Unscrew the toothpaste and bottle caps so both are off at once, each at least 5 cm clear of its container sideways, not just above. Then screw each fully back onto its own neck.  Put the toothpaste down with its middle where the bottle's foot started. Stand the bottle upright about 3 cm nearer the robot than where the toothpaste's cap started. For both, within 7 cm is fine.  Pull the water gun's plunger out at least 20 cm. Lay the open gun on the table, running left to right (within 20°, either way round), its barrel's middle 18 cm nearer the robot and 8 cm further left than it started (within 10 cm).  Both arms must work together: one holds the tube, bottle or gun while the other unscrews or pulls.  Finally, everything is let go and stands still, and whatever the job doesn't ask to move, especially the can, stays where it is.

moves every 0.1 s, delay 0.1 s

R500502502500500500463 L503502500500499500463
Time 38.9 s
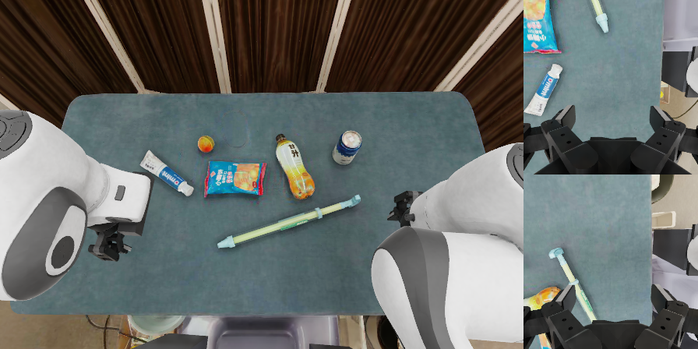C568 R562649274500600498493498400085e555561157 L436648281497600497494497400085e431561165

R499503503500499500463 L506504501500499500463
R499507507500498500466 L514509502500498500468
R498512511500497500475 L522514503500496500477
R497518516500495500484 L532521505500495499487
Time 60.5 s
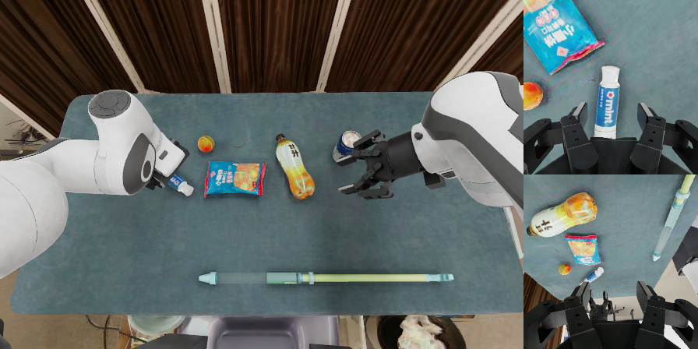C568 R541651309433574499496495400054e562554202 L435693326500600502447501415058e432560232

R487501521498503503500 L497504511498507500500
R488502520498503503500 L497503511498507499500
R490503518497502502500 L498502510499506499500
R490503518497502502500 L498502510499506499500
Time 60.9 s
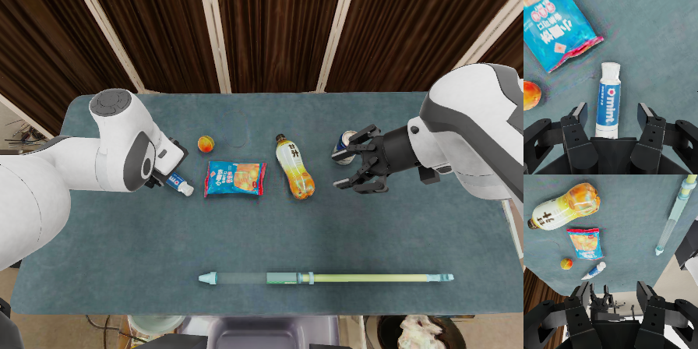C568 R538649311431573500495495400054e561554203 L434695328499600501445500416058e431561234

R490502519497503503500 L499503509499506499500
R490502519498503503500 L500503509499506499500
R492504517498503502500 L500502509499505499500
R494505515497502501500 L501501508500505499500
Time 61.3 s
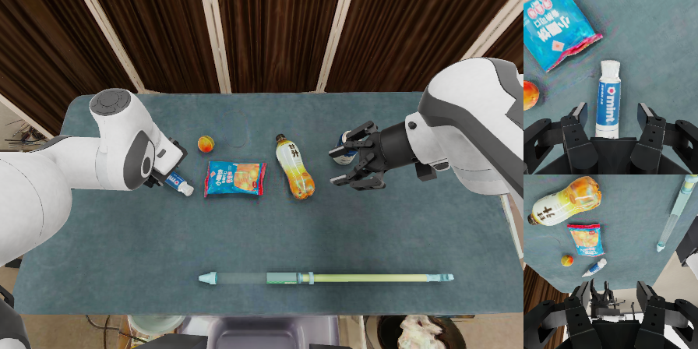C568 R537648313430571500495495400054e561555205 L433697328499600500444500417058e431562236

R495506514497502501500 L501499508500505499500
R495506514497502501500 L501498508500505499500
R495506514498503501500 L501498508500505499500
R496506512498502501500 L501498508500505499500
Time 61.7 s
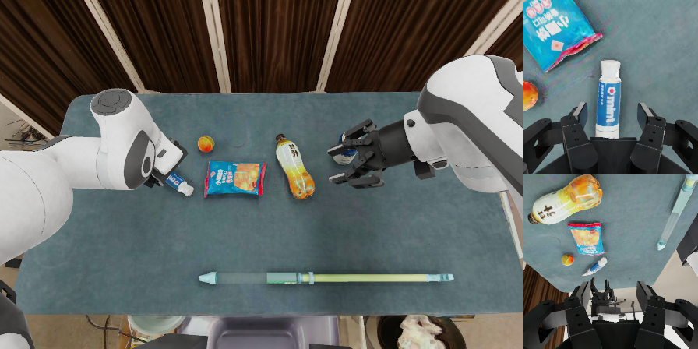C568 R536648314430571499495494400054e561555206 L433697329499600500444500417058e431562236

R498505509 L501498506500504499500
R501503506 L502499503
R502501503 L503500501
R503499500 L503500499
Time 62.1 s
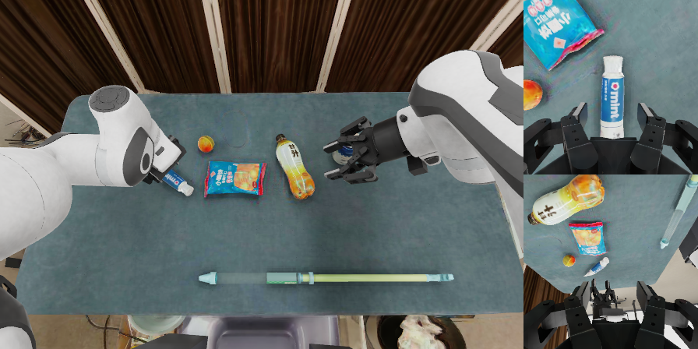C568 R534650317429571499494492401054e560555209 L432697331500600501441501419058e431563237

R502498498 L503499498
R501498498 L502499498
R500498497 L501499498
R499498497
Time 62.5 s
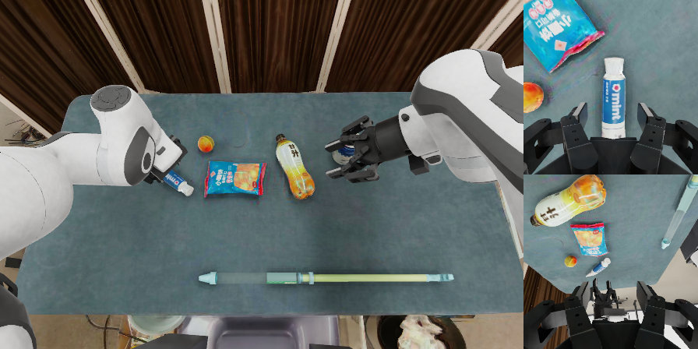C568 R535650317429571499493492401054e560556210 L433697331500600500440500420058e431563237

R499498497
R499498497
R500499497
R500500497
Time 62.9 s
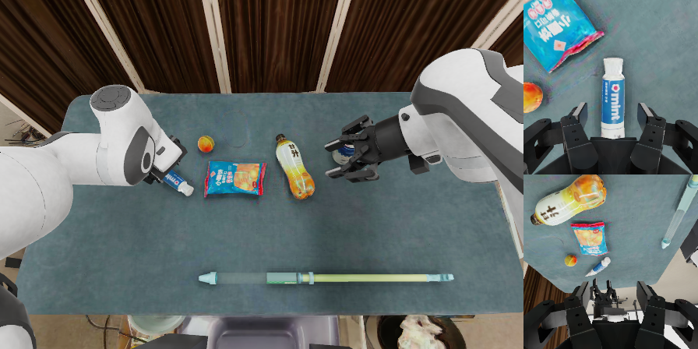C568 R535649317429571499493492401054e560556209 L433697331500600500440500420058e431563237

R500501497
R500502497
R500502497
hold
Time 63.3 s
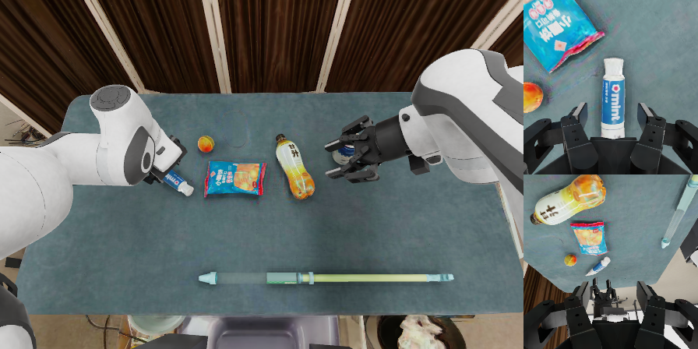C568 R535649317429571499493492401054e560555209 L433697331500600500441500419058e431563237

hold
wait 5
L499510499
L499521499
L499534499
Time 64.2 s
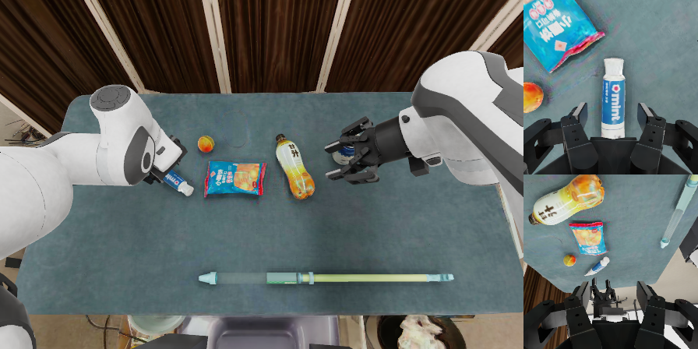C568 R535649316429570499493492401054e560555209 L433697330500600500441500419058e431563238

L499545500
L498553501
L498556502
L497546503
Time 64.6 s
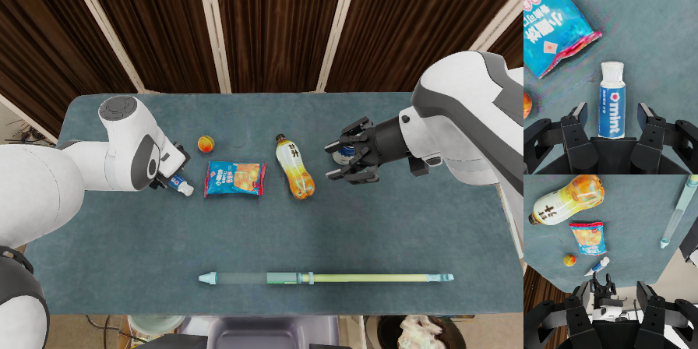C568 R535649316429570499493492401054e560555209 L434706329501600499441500419058e430566243

L496536504
L495522506
L495513507502501502500
L495508508502501502500
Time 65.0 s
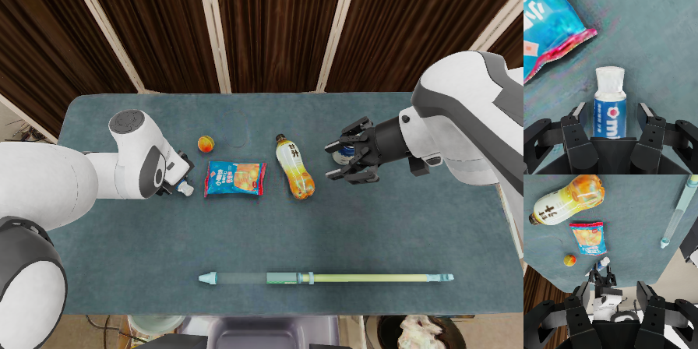C568 R535649316429570499493492401054e560555209 L434715328502600498441500419058e430570249

L495507508502501502500
L495507507502501502500
L495508506502501502500
L496508505502501502460
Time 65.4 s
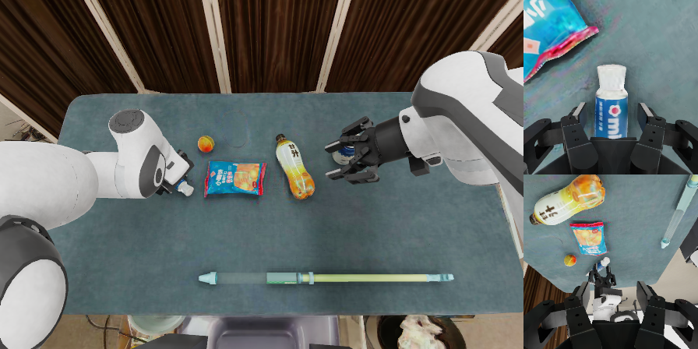C568 R535649316429571499493492401054e560555209 L433715329502600499441500419058e429570249

L498507504501500502460
L500504503501500501460
L502501502500499501460
L502500501500499501461
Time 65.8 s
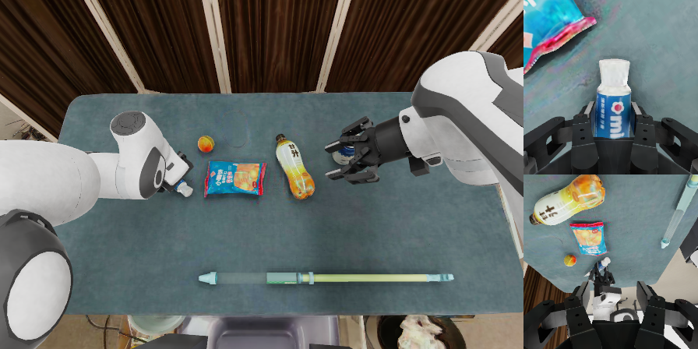C568 R535649316429571499493492401054e560555209 L432717330500600500440500420038e429571250

L501500500500499500462
L501500500500499500462
hold
hold
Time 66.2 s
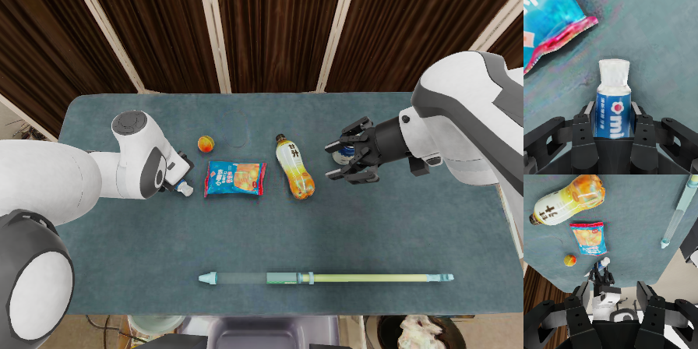C568 R535649316429571499493492401054e560555209 L432717330500600500440500420038e430571250

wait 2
L501495499
L502489499
L508476498499498497490
L513464496498496495490
L523451493497493491490
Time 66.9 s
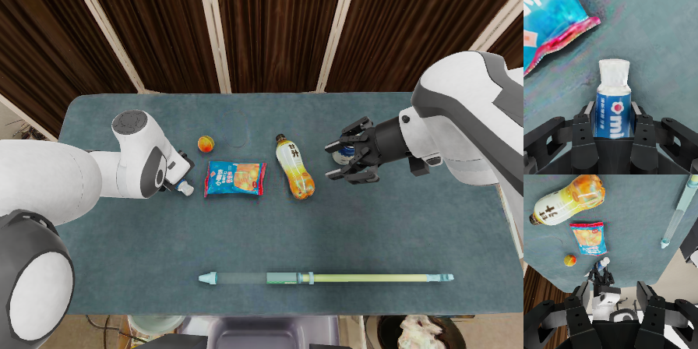C568 R535649316429571499493492401054e560555209 L433716331500600500441500419038e430571250

L530442489496491488490
L536442486495490486490
L538447483495491486490
L540454482495491486490
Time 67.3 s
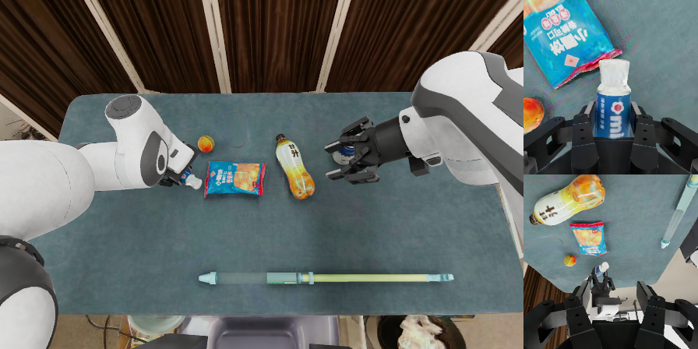C568 R535649316429571499493492401054e560555209 L442705331510599498450503414038e431567244

L540461481495492486490
L541465481495492486490
L541466480495491486490
L541467481495491486490
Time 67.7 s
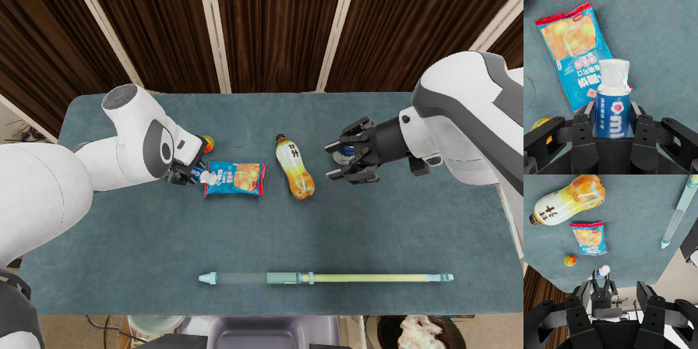C568 R535649316429571499493492401054e560555209 L455696328523597495458505409038e432563238

L541467481496491486490
L541467481496491486490
L542467480496491487490
L542468479495491487490
